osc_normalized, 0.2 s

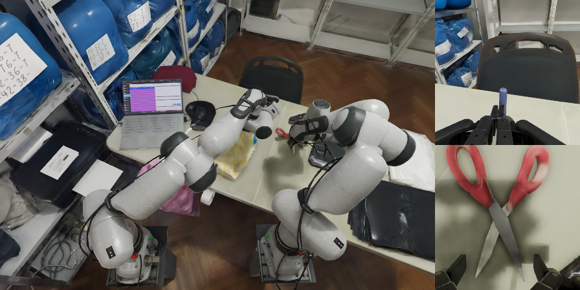R 505 -497 18, 0 0 -100, 30 -95 0, 89. L 699 -285 176, 90 -14 -42, -18 -98 -6, 5. Camera -177 -19 1164, 52 -2 -86, -2 -100 1

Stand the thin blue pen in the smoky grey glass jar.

[0.000, 0.000, 0.000, 0.000, 0.000, 0.000, -1.00, 0.010, -0.012, -0.134, 0.000, 0.000, 0.000, 1.00]
